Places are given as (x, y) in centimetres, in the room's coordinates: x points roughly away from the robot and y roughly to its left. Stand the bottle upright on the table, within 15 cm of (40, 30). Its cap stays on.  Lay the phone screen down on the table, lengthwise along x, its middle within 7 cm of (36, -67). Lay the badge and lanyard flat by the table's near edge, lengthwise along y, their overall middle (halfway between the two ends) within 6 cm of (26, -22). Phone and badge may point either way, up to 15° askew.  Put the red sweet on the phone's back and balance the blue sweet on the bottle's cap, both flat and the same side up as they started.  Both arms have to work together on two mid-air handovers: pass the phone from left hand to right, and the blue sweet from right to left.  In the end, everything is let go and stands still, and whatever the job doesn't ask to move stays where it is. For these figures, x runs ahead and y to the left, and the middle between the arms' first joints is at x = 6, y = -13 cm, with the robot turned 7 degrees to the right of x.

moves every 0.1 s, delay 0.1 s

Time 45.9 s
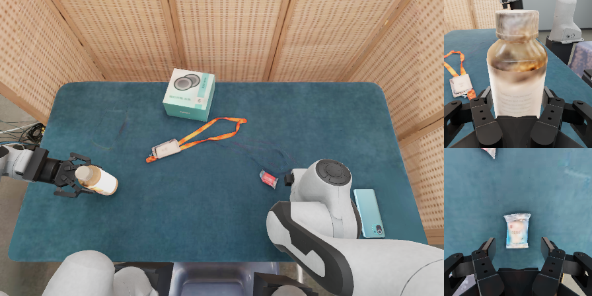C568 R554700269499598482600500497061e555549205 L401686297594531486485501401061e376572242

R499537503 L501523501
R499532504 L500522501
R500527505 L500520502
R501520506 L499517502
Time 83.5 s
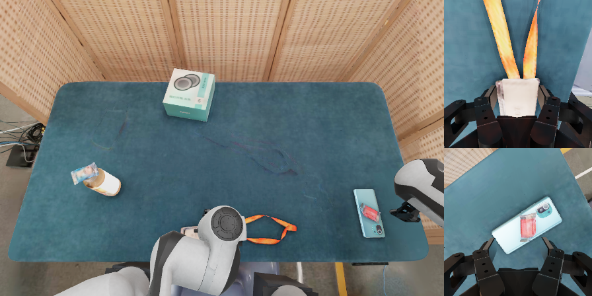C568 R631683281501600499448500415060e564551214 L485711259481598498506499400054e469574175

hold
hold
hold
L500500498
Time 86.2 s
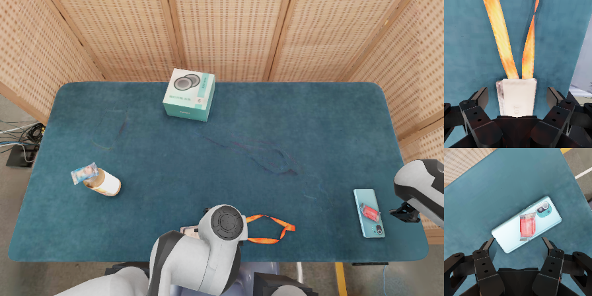C568 R630683280501600500448500415060e564550213 L487708259482598497506498400078e466574173

L498456505502500503500
L498453507502500504500
L498456508503499504500
L499459510503499504500
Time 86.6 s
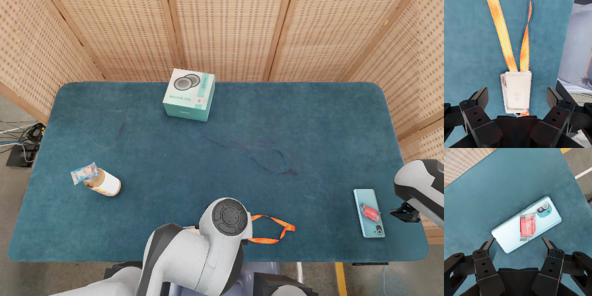C568 R630683280501600500448500415060e564550213 L489695259484599496505496400078e458573168

L499469509503499504500
L498477509503499505500
L496487507503498505500
L494493506502498505500
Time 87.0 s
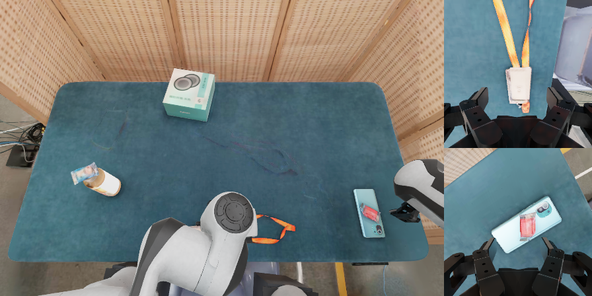C568 R630683280501600500448500415060e564550213 L491686261484599497505498400078e455575163

L493497504502498505500
L493498504502498504500
L493498504502498504500
L493498504502499504500
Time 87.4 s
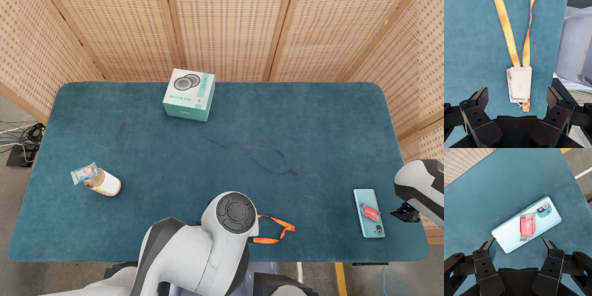C568 R630683280501600500448500415060e564550213 L491685261483599497505498400078e455576163

L495499504501499503500
L497499503
L499500502e503502499
hold
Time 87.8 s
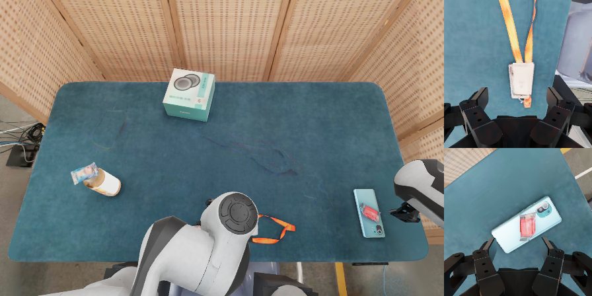C568 R630683280501600500448500415060e564550213 L489685262481598498506500400078e455576163

hold
hold
hold
hold
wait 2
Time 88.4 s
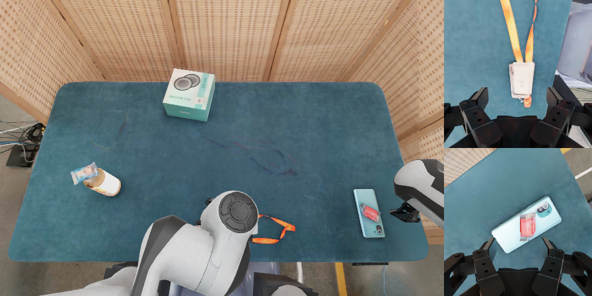C568 R630683280501600500448500415060e564550213 L489685262480598498507499400078e455576163

hold
hold
hold
hold
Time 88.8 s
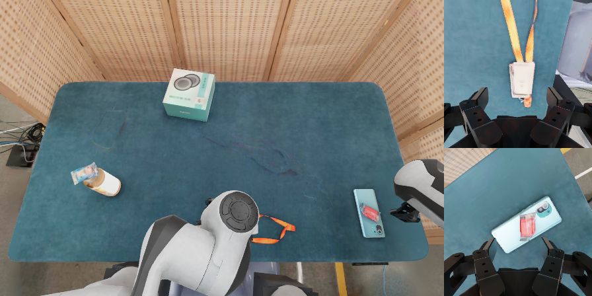C568 R630683280501600500448500415060e564550213 L489685262480598498507499400078e455576163

hold
hold
hold
hold
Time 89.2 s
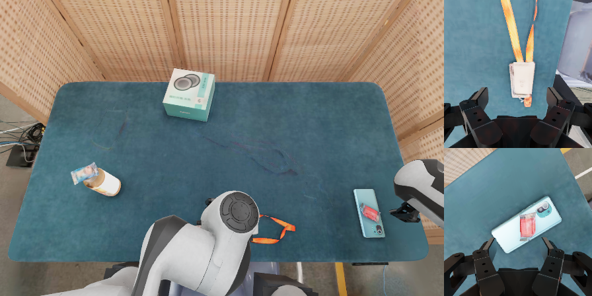C568 R630683280501600500448500415060e564550213 L489685262480598498507500400078e455576163

done
